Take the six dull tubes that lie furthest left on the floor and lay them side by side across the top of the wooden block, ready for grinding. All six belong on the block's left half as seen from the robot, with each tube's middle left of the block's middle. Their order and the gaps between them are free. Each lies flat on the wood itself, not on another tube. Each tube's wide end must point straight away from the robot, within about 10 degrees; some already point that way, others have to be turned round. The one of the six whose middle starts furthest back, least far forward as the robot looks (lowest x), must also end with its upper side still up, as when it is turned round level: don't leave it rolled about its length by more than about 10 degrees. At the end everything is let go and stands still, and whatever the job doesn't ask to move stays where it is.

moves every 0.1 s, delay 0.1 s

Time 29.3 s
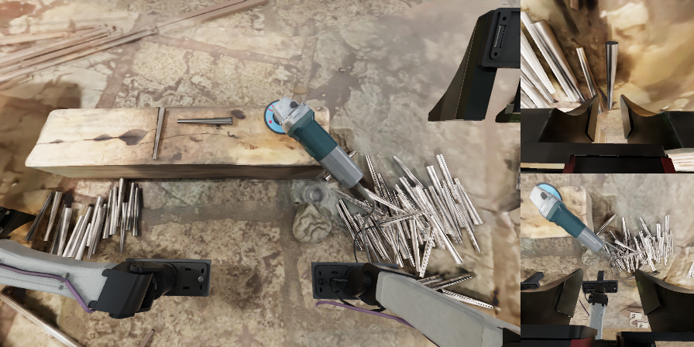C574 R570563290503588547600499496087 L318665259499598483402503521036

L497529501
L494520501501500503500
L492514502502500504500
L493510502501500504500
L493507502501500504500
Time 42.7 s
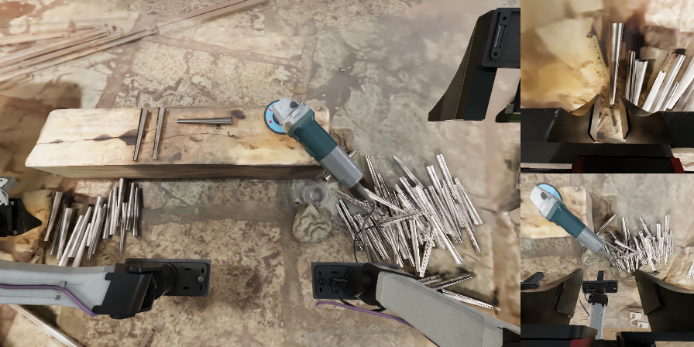C574 R570563290503588547600499496087 L325661258499594534600503496032

L509497504500501496500
L509496504500501496500
L508494503500500496500
L508494503500500496500
L507494503500500496500
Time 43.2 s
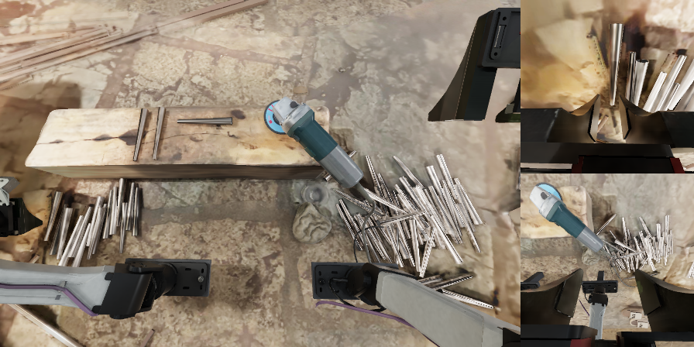C574 R570563290503588547600499496087 L325662259499594534600502495032

L507495502500500496500
L507497502500500497500
L506499501
L504500500
L502500499
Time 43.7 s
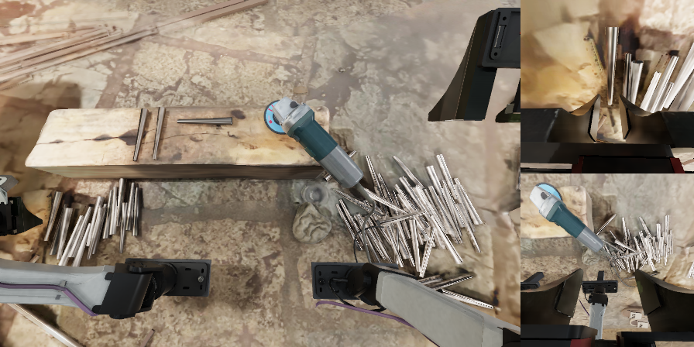C574 R570563290503588547600499496087 L327661259502594534600500495032

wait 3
L501507499
L501514499
L501524499
L499534500
L497536500
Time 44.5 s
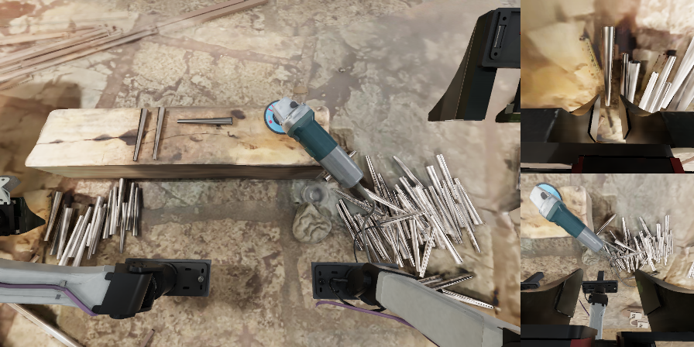C574 R570563290503588547600499496087 L328664259503594534600498495032

L497534500
L495525501
L493519501500500503500
L493514501500500503500
L494512501
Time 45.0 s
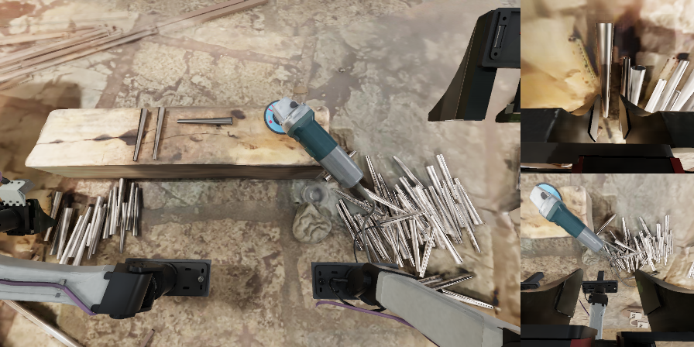C574 R570563290503588547600499496087 L329671259505594533600496495032

L493509501500500503500
L492508501501500504500
L492508501501500504500
L494507501
L497506500
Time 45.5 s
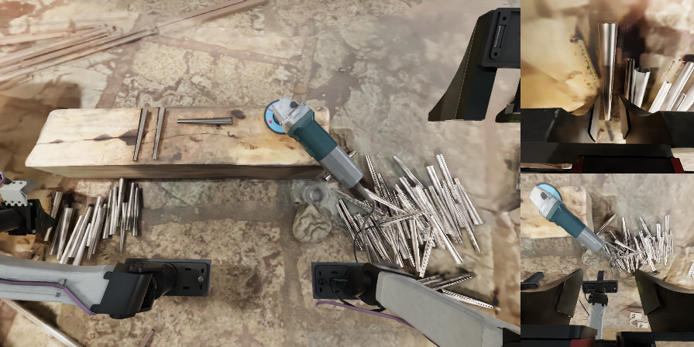C574 R570563290503588547600499496087 L327672259502594534600499495032

L500504499
L501503499
L502502499
L502502499
L502502499
L502502499
L503502499
L502502499
L502502499
L502502499
L502502499
L502502499499500499468
L502501499499500499468
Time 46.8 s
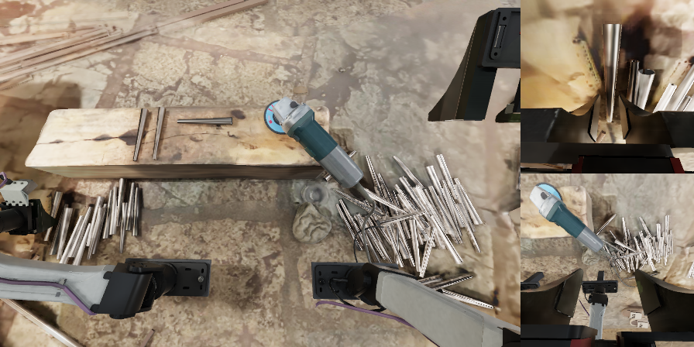C574 R570563290503588547600499496087 L327673259502594534600500495017

L502502499499500499484
L502501499499500499487
L500498499499500499487
L497495500499500499487
L497486500
L496478500
L499467500
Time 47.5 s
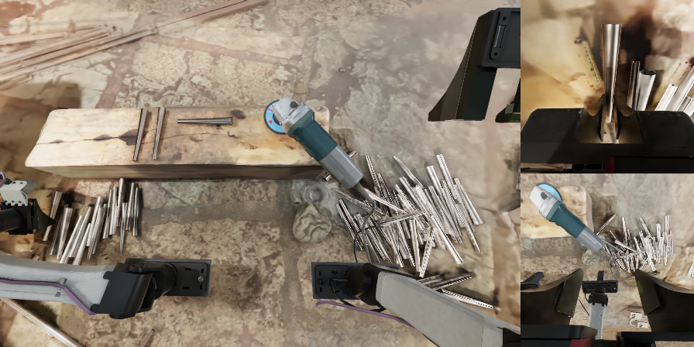C574 R570563290503588547600499496087 L326673259502594534600499495013

L500457499
L501451499
L498443500
L494444501501500504490
L493452501501500504490
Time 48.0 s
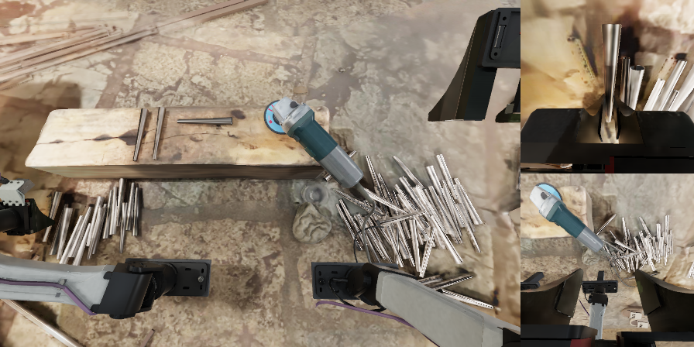C574 R570563290503588547600499496087 L328668259505594533600496495013

L495462500500500503490
L498469500
L497469500
L496469500
L495471500500500503490
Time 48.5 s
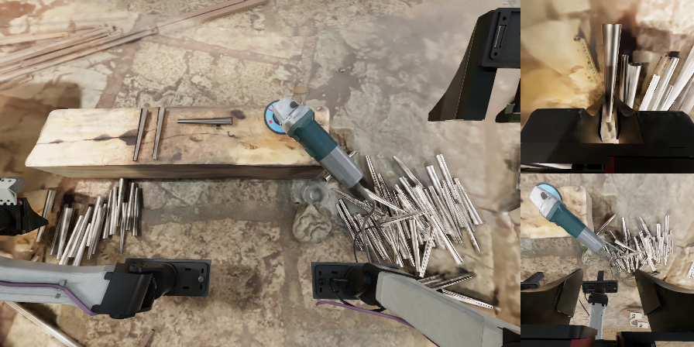C574 R570563290503588547600499496087 L329664259506594533600496495013

L493475501500500504490
L494484501500500503490
L496495500
L499502499
L500504499
